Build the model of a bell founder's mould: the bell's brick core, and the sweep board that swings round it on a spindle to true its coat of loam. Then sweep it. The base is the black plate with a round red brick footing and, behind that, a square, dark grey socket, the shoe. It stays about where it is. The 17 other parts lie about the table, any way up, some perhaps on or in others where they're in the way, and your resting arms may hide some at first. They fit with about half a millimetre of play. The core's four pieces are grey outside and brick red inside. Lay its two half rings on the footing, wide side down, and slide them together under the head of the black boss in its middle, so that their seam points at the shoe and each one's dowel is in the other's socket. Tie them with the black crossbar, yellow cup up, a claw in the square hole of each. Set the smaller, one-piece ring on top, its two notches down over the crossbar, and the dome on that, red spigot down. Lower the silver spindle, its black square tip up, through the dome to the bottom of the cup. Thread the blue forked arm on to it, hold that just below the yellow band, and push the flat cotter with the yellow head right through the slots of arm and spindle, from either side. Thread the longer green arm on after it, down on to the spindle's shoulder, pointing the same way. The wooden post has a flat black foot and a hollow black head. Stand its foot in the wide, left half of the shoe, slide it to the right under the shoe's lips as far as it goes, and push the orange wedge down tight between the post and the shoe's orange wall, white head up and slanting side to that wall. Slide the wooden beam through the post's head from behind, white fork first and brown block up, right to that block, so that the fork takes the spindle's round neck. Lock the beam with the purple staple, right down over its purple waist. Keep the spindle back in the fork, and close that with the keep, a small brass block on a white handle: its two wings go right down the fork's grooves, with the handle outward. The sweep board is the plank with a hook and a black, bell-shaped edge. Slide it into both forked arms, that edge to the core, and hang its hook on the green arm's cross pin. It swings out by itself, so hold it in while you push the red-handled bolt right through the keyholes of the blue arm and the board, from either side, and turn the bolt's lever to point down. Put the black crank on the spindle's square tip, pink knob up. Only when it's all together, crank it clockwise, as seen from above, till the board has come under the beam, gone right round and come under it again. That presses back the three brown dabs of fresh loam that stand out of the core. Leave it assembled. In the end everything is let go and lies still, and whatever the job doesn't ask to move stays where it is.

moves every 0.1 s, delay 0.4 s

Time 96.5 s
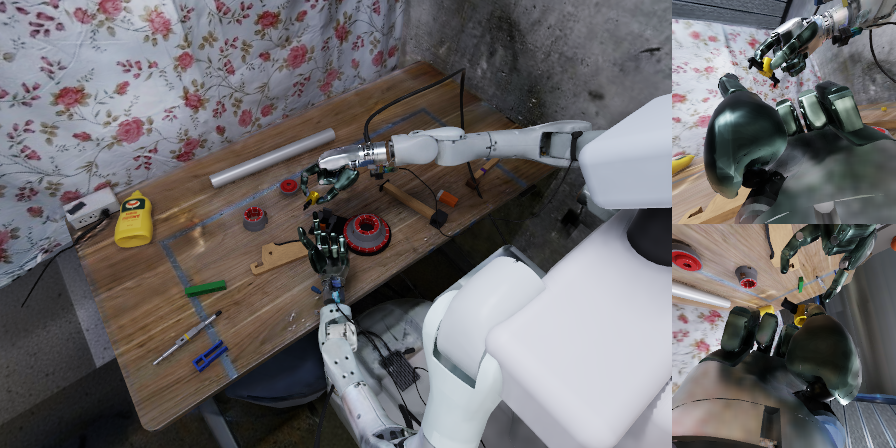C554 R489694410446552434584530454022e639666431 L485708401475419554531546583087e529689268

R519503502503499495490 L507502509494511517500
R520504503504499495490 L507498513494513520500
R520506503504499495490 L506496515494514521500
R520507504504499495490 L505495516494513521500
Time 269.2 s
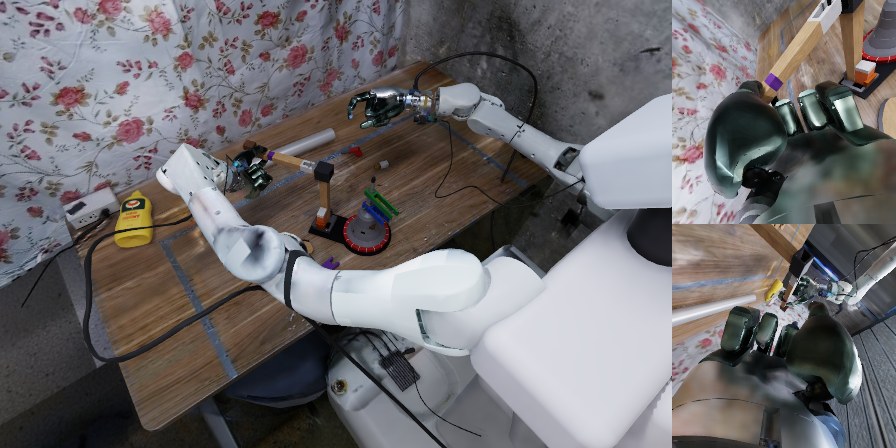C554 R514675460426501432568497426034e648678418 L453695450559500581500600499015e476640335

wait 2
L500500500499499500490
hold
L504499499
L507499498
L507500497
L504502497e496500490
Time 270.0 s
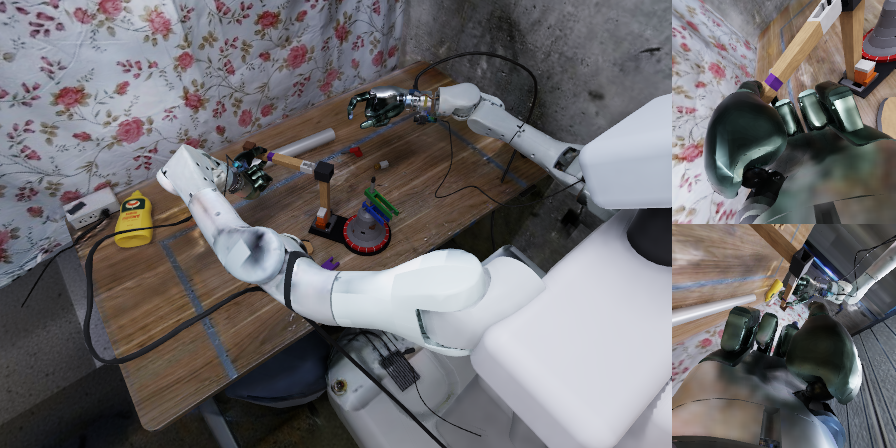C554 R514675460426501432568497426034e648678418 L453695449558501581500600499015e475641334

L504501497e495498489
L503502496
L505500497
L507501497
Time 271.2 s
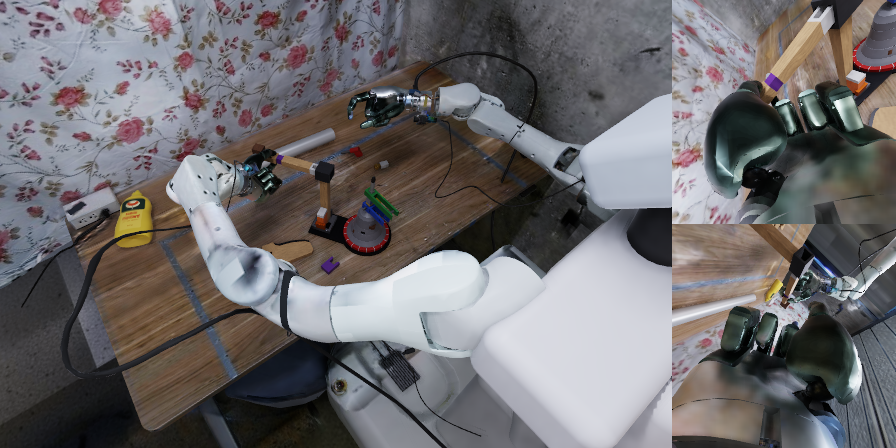C554 R514675460426501432568497426034e648678418 L459696447558501581500600499015e473643326

hold
hold
hold
hold
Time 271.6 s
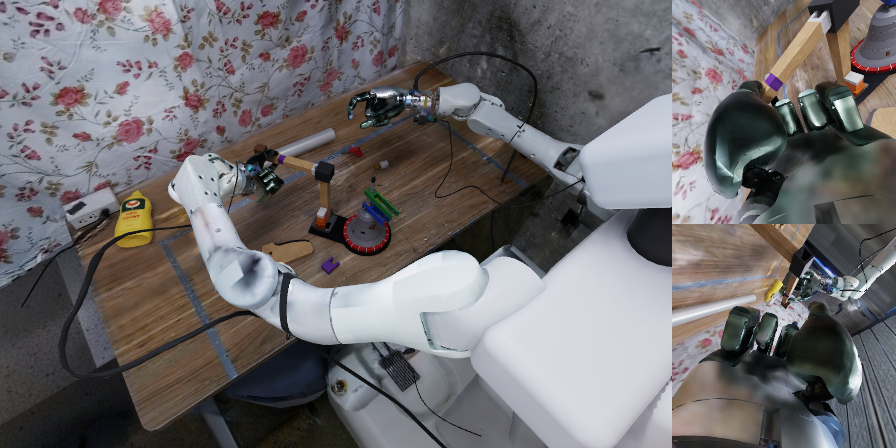C554 R514675460426501432568497426034e648678418 L460696447558501581500600499015e473643325

hold
hold
L500499500499500501490
hold
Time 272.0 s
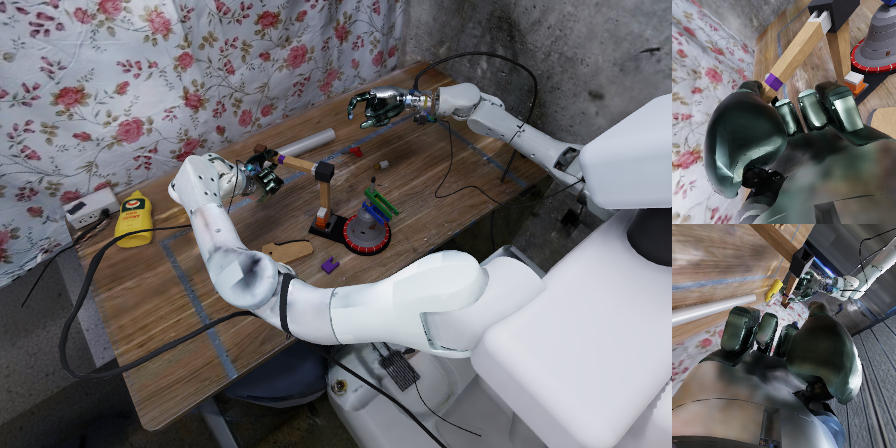C554 R514675460426501432568497426034e648678418 L460696447558501581500600498015e473643325

L511498496
L521499492
L529501489
L530503489e498507473
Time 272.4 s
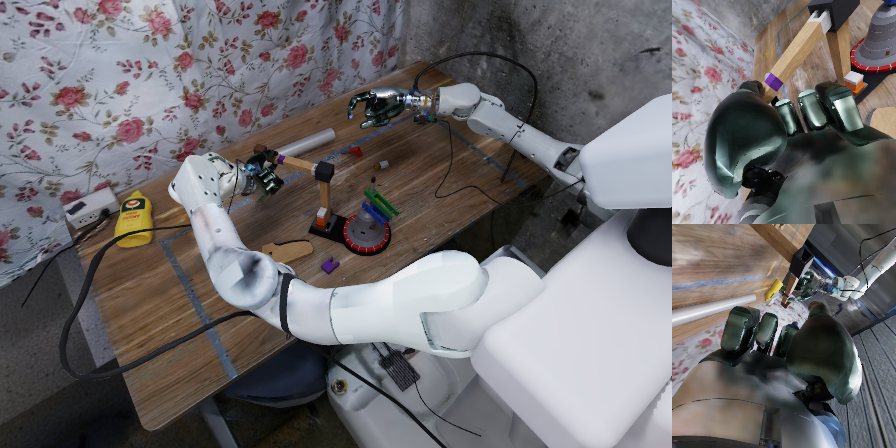C554 R514675460426501432568497426034e648678418 L460696447558502581500600498015e473644323

L530504490e498504478
L529507490
L522505493
L519504494
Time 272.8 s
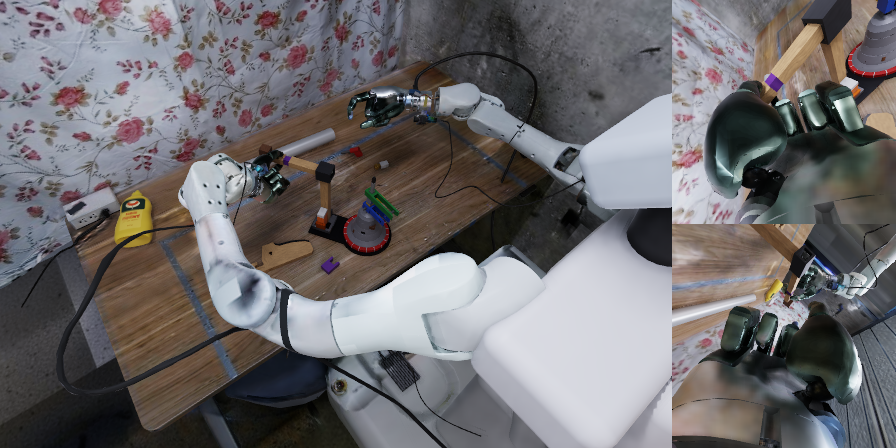C554 R514675460426501432568497426034e648678418 L465694444555502583498600499015e472646317

L517502496
L516502496
L516502496
L518503496
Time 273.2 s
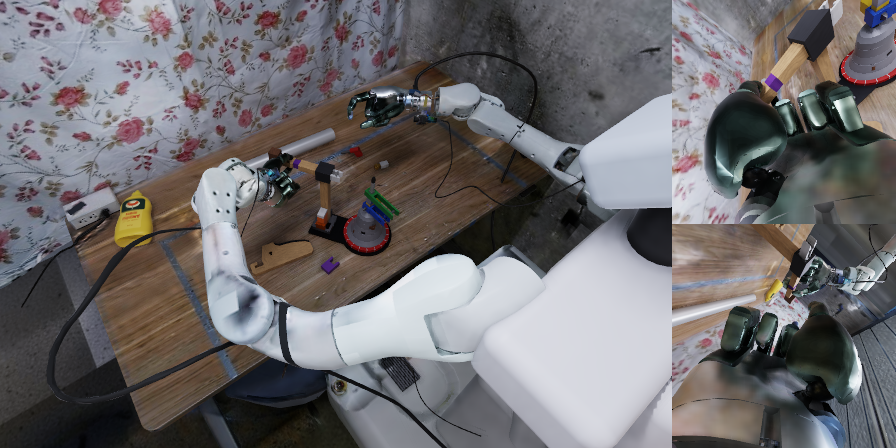C554 R514675460426501432568497426034e648678418 L471695442556503583498600498015e472647311

L519503495
L521503495
L517502496
L510501497
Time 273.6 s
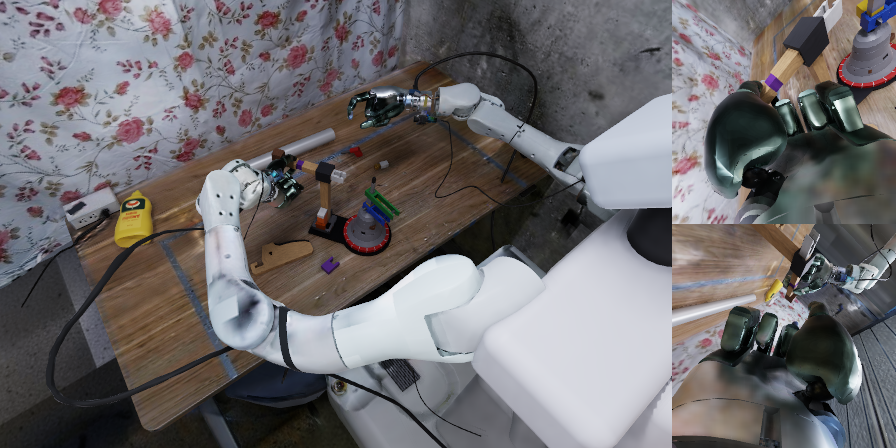C554 R514675460426501432568497426034e648678418 L473695441556503583498600498015e472648310

L506500498
L507500498
L507500498
L508500497
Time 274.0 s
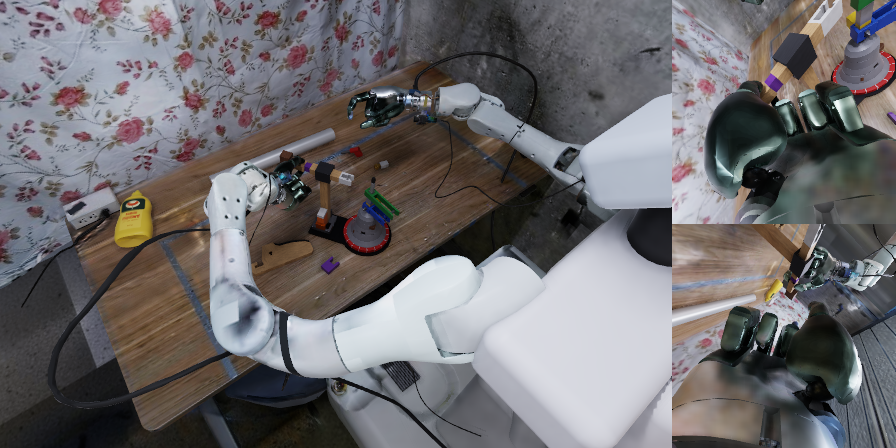C554 R514675460426501432568497426034e648678418 L479695440558502582499600498015e472648308

L509500497
L506500498
L503500500
L502500500
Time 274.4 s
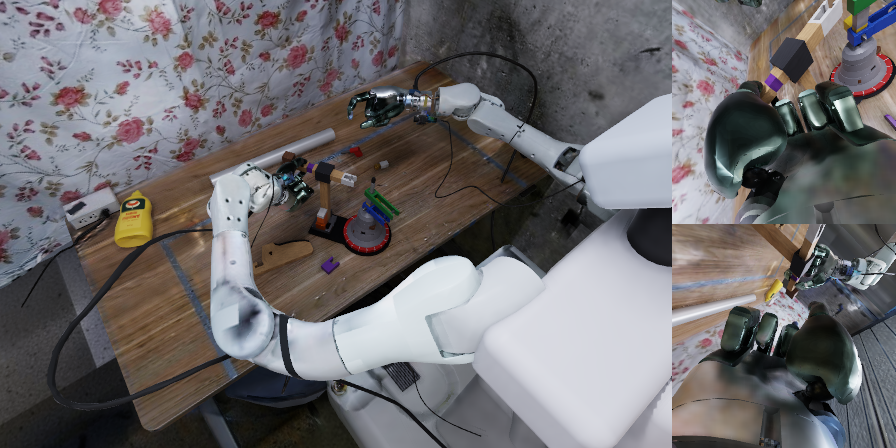C554 R514675460426501432568497426034e648678418 L481695439558502582499600498015e472649306

hold
hold
hold
hold
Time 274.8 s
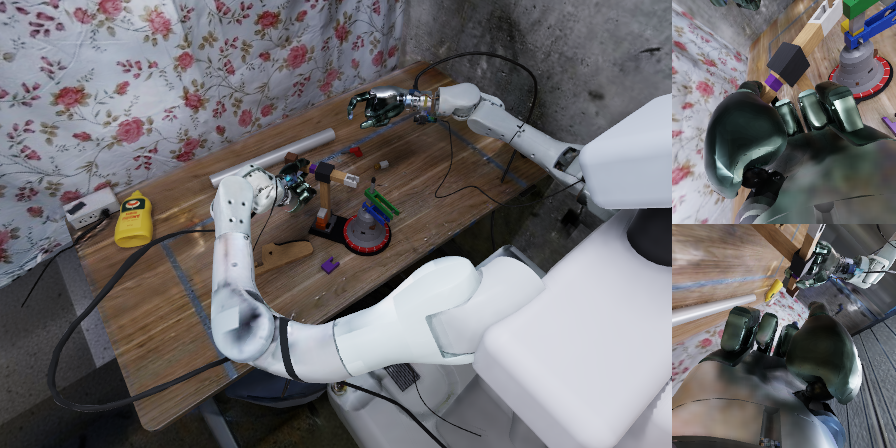C554 R514675460426501432568497426034e648678418 L482695438558502582499600497015e472649306

L501500500500500500517
L501500500500500500517
L501500500500500500512
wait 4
L496501496
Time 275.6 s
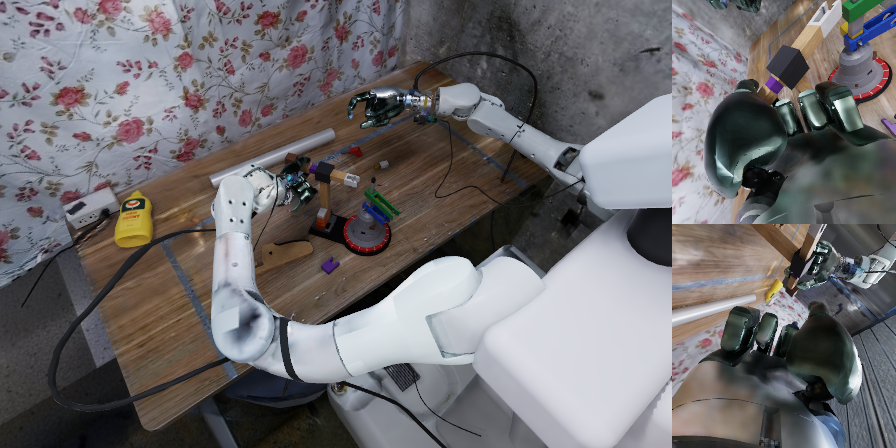C554 R514675460426501432568497426034e648678418 L482695438558502581500600498026e472649305

L493501491
L488500484
L486500481
L488500482501501502500
L491501484501502503500
L496496483504509507500
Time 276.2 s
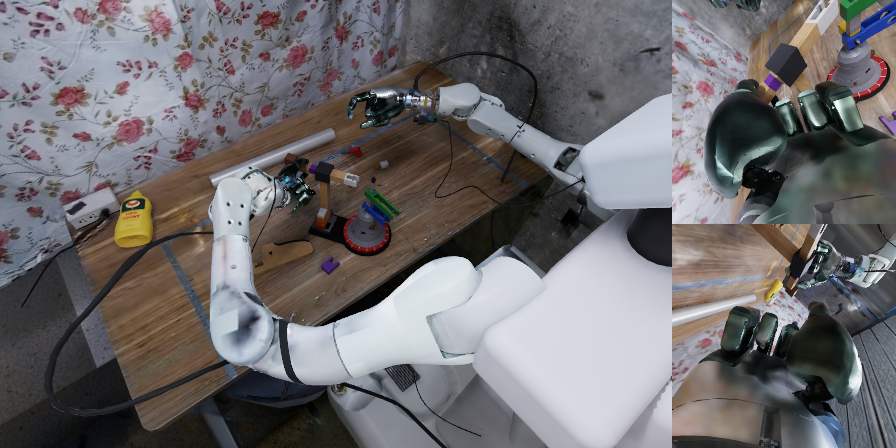C554 R514675460426501432568497426034e648678418 L480695436558502581500600498026e472648303

L497491481507515513500
L500484483508518516514
L504482487509520516514
L507480491510521517508
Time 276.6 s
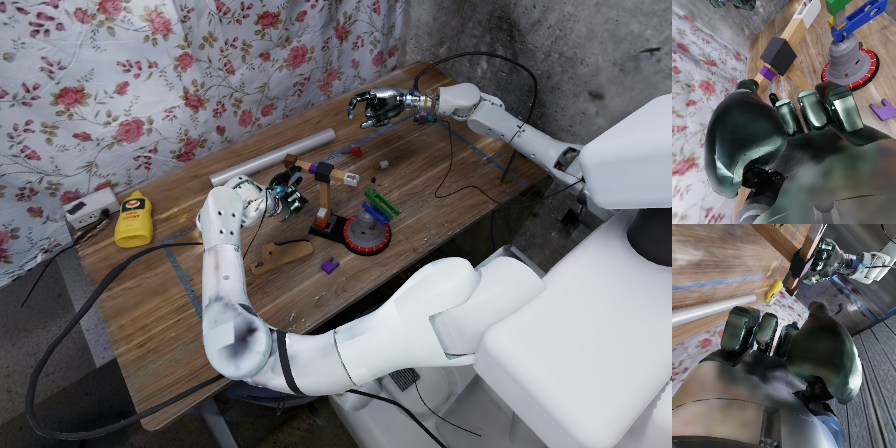C554 R514675460426501432568497426034e648678418 L477695429563503578494600501026e472645298

L507479492510521517500
L509480494511521518500
L510482495510521518500
L512485496510522518500
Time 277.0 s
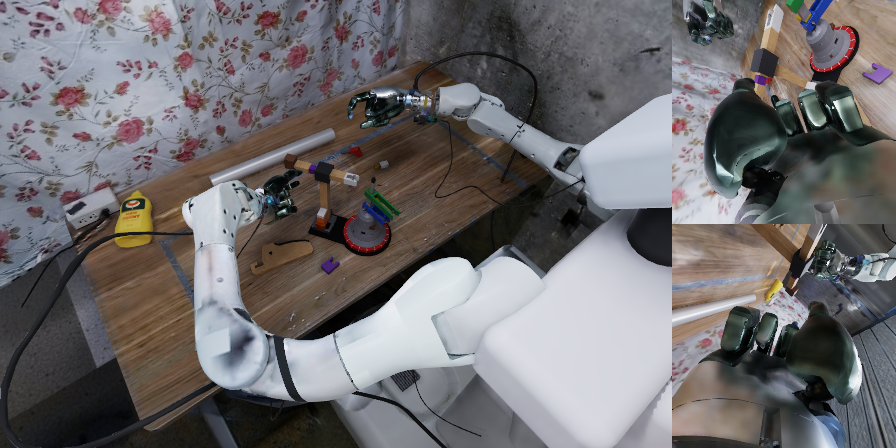C554 R514675460426501432568497426034e648678418 L477690423580513559472594517039e471642295

L511485498510522518500
L512487499510521517500
L512489500510521517500
L512491502510521518500e500503507
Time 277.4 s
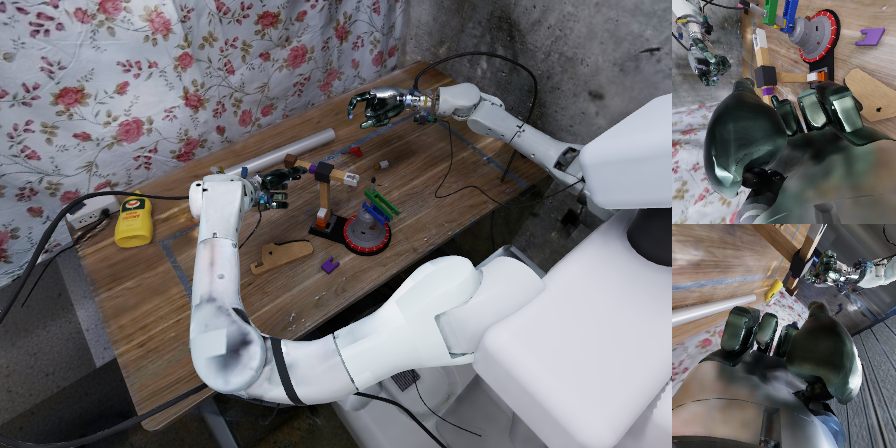C554 R514675460426501432568497426034e648678418 L480684421589528536457581541039e470638293

L511492503510521518500e500505510
L514492505510522517500
L512495505509522517500
L511495507510521518500
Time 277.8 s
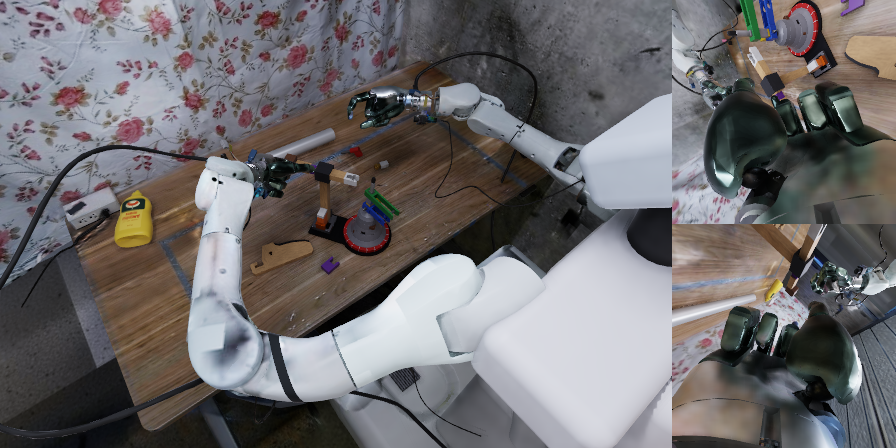C554 R514675460426501432568497426034e648678418 L484680421585551512455559567039e469637295

L510495507510521518500
L510496507510521518500
L510496507510521518500
L510497507510521518500
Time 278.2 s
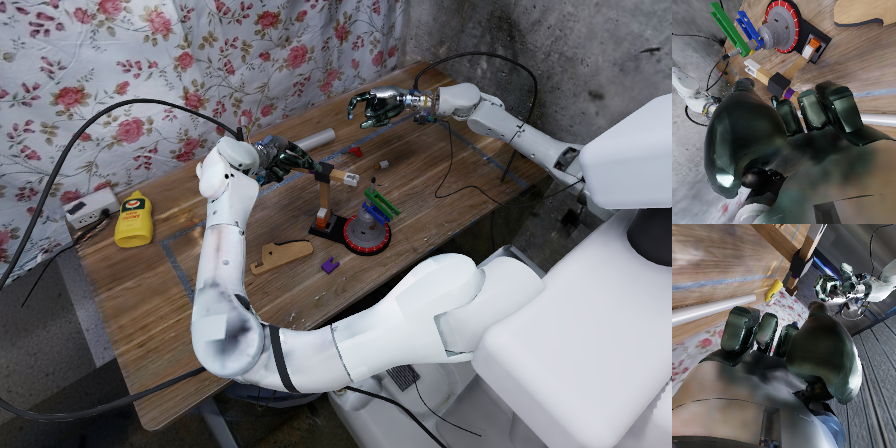C554 R514675460426501432568497426034e648678418 L488679423572569498464540584039e469638299

L510498507510522518500
L510498507510522518500
L510498507509521518500
L510499507509521518500
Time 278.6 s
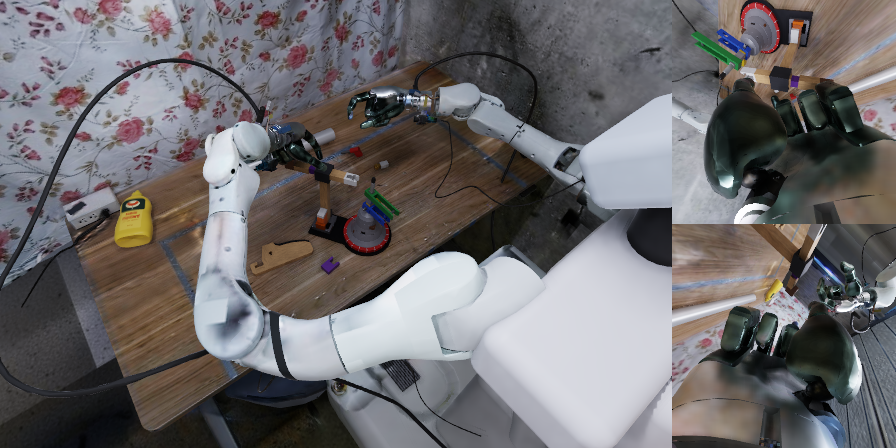C554 R514675460426501432568497426034e648678418 L493678425546588490487518597039e469638306

L510500508510521518500
L509501507509519515500
L508502505508517513500
L505505504506512510500
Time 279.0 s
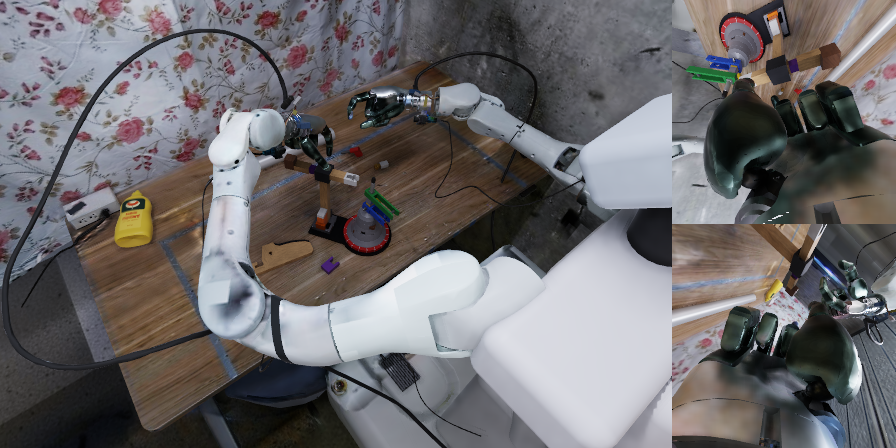C554 R514675460426501432568497426034e648678418 L496679428519598492514505599039e469637313

L504507503504508507500
L502506502502504504500
L501504501
L500503500
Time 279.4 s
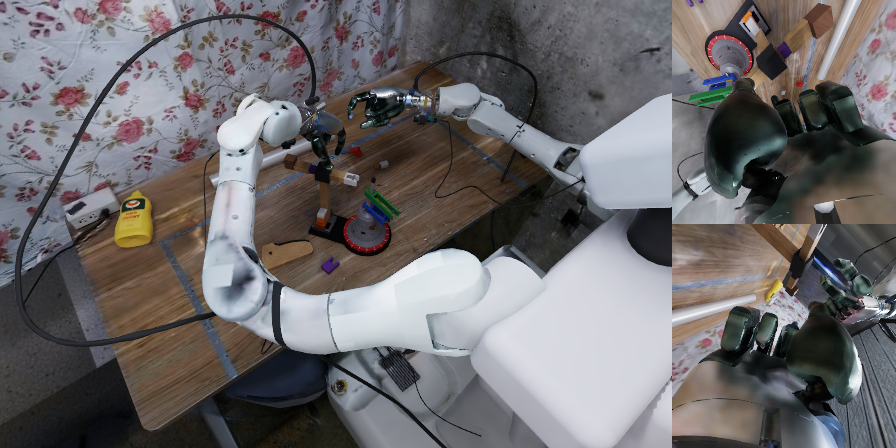C554 R514675460426501432568497426034e648678418 L499681430501600500534499594039e469637317

L500502499
hold
hold
hold
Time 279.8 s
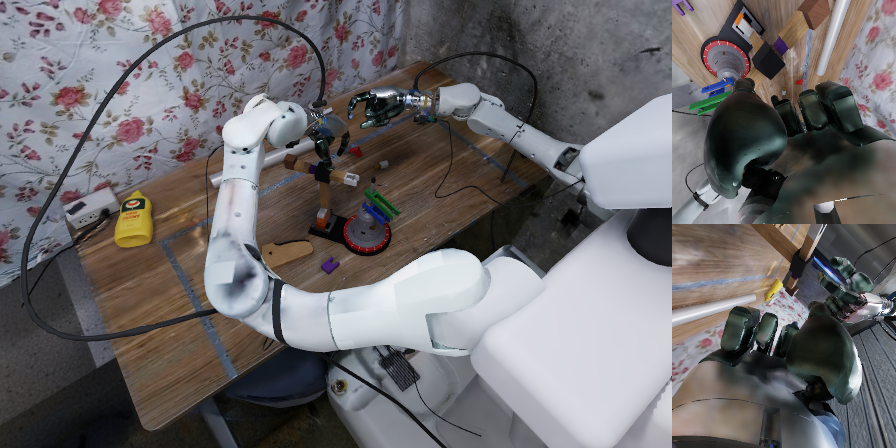C554 R514675460426501432568497426034e648678418 L500682430499600502536499593039e470638318

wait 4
L499508501498499499500
L498516502497498498500
L499521502497498498500
L500520501
L501516500
L501512500
L501510500
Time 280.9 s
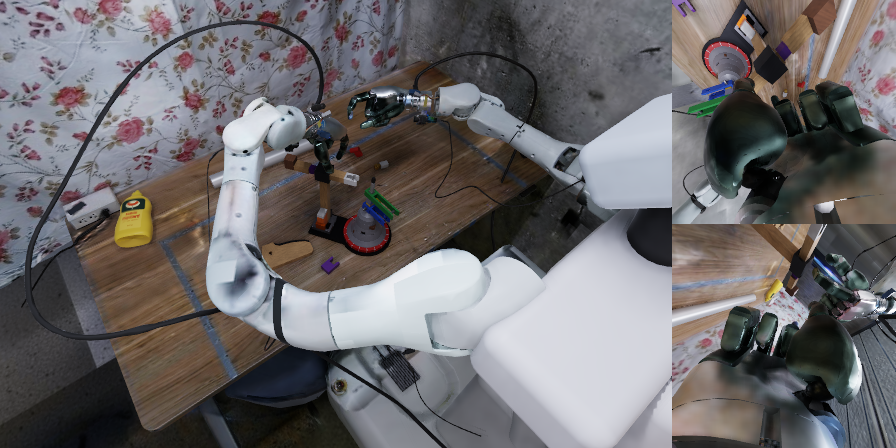C554 R514675460426501432568497426034e648678418 L499688430500600499535501594039e470639319

L501509500
L501508500
L501507500
L501507501
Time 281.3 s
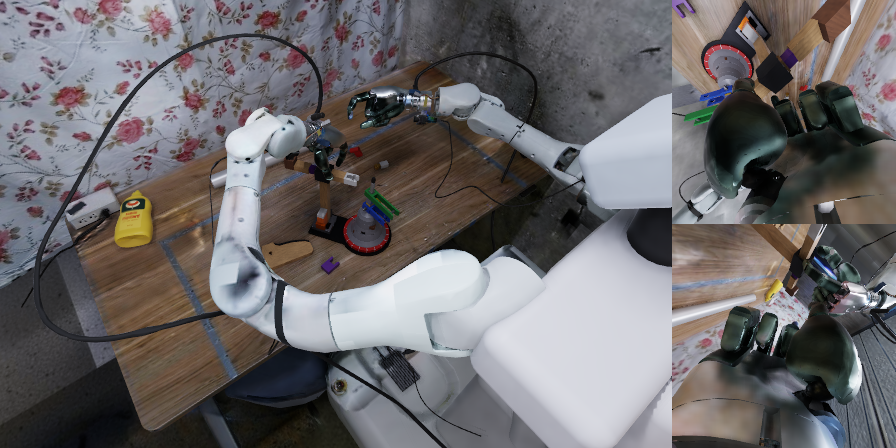C554 R514675460426501432568497426034e648678418 L499692430500600498534501594039e471641319

L501508501
L501505500
L501502500
L501500500500500499460
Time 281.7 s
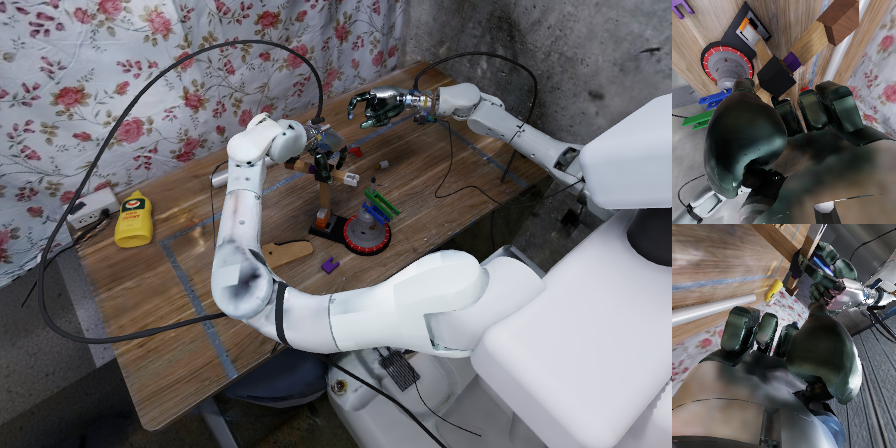C554 R514675460426501432568497426034e648678418 L499695430500600498534501594039e471642319

L501500500500500499460
L500500500500500499482
L500500500500500500482
L501500500500500500482
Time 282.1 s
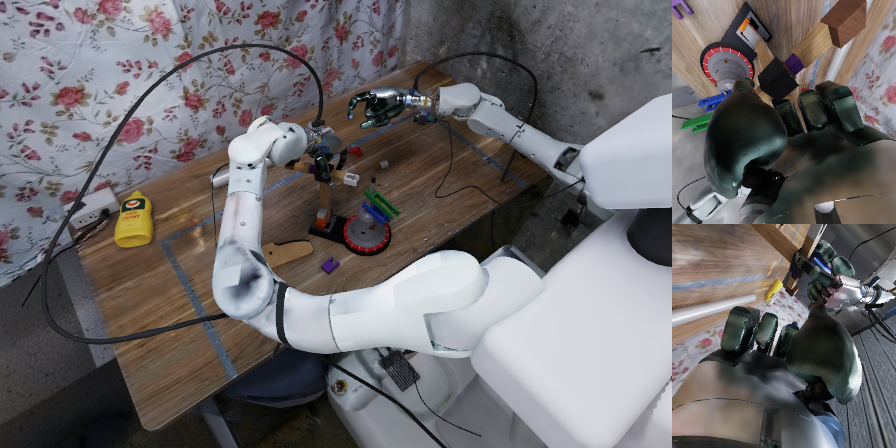C554 R514675460426501432568497426034e648678418 L499696430501600498534501594022e471642319

hold
hold
hold
hold
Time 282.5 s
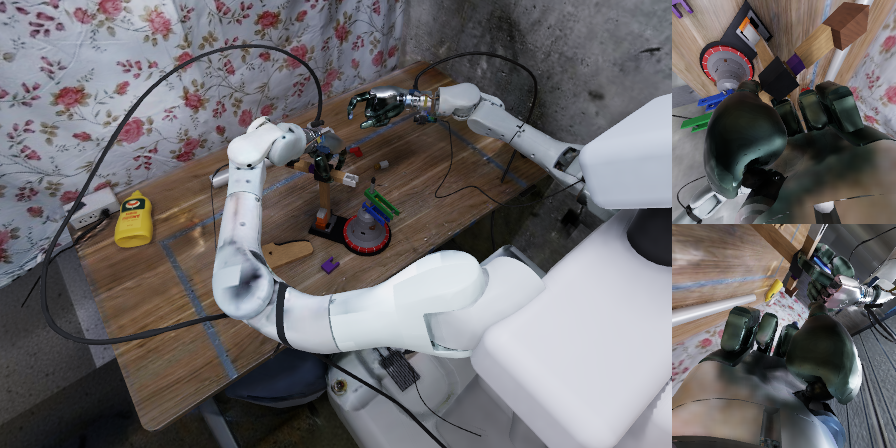C554 R514675460426501432568497426034e648678418 L499696430501600498534501594022e471642318

L501500500501500501490
L502500499502500502490
L511500496
L519500493
L517500494
L512500495
L510499497
L510499497
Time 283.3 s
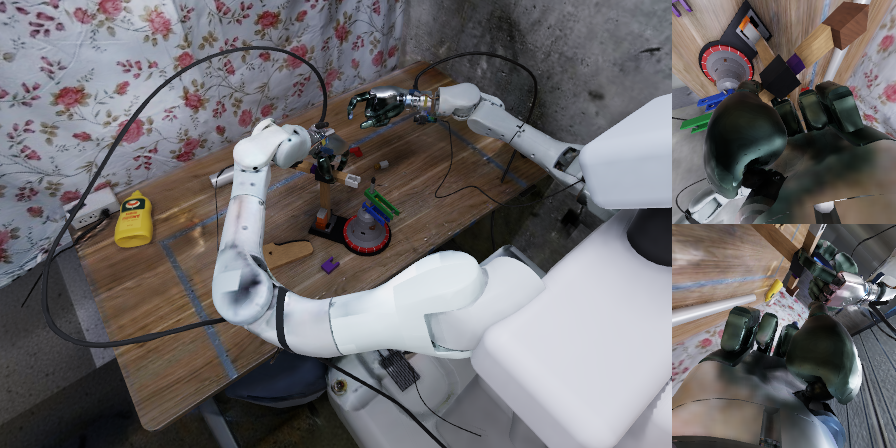C554 R514675460426501432568497426034e648678418 L503696429499600500534501594021e471643316

L509499497
L507499498
L507499498
L508499498
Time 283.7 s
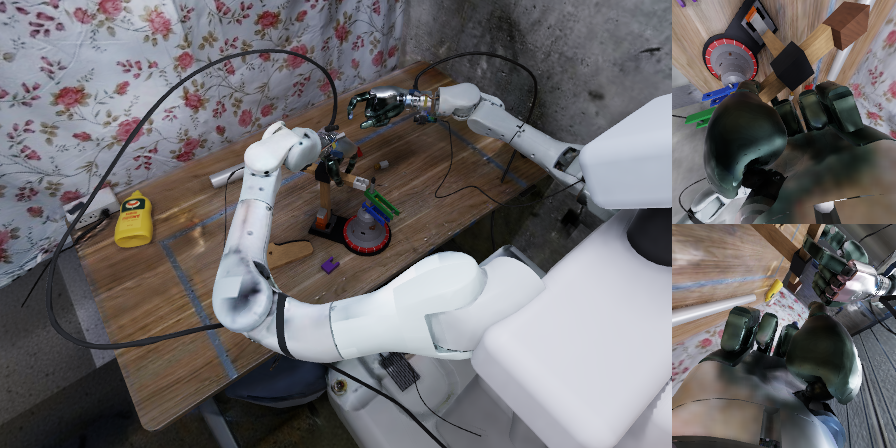C554 R514675460426501432568497426034e648678418 L507696427499600500534501594021e471644314

L509499497
L510499497
L510499497
L508499498
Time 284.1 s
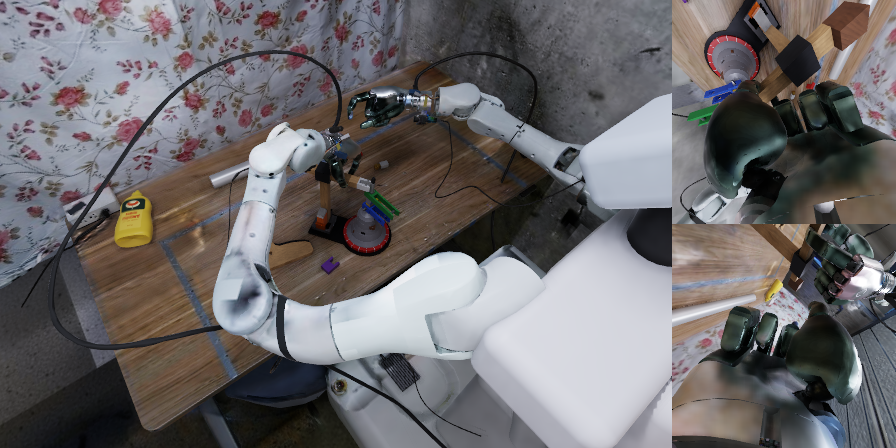C554 R514675460426501432568497426035e648678418 L508696427499600500534501594021e471644313

L506499499
L506499499
L507499498
L505499499
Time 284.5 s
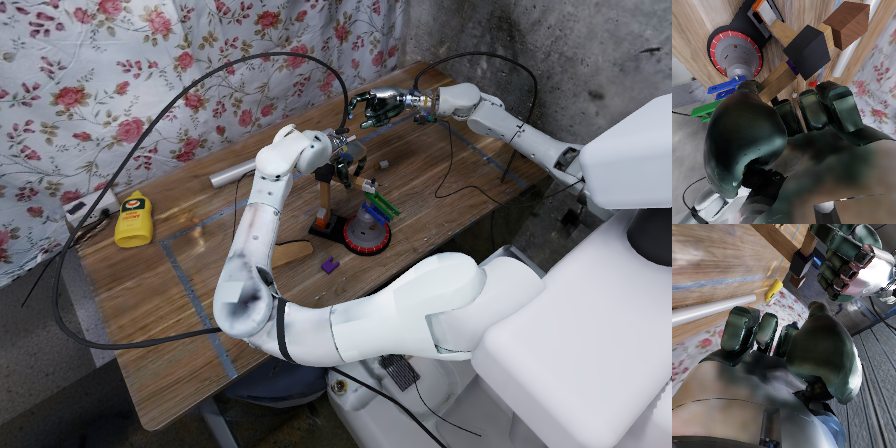C554 R514675460426501432568497426035e648678418 L512696425499600500534501594021e471645312

L502499500
hold
hold
hold
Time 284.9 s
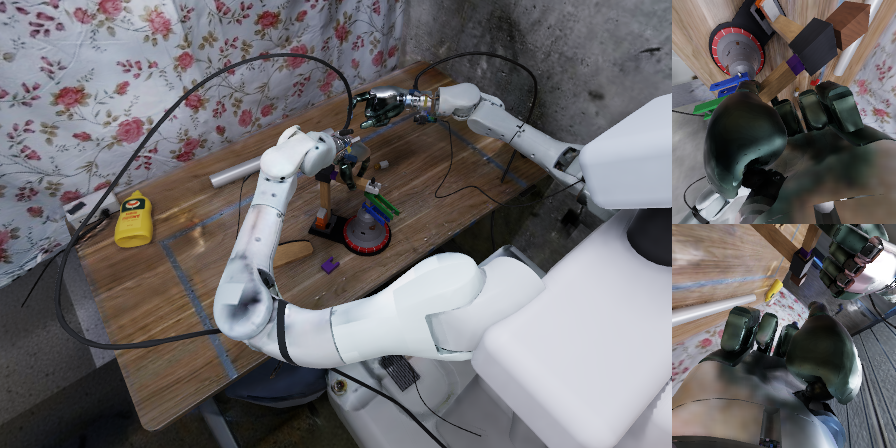C554 R514675460426501432568497426035e648678418 L514696425499600500534501594021e471645312

hold
hold
hold
L500499501500500500517
L500499500500500500517
L500499500500500500514
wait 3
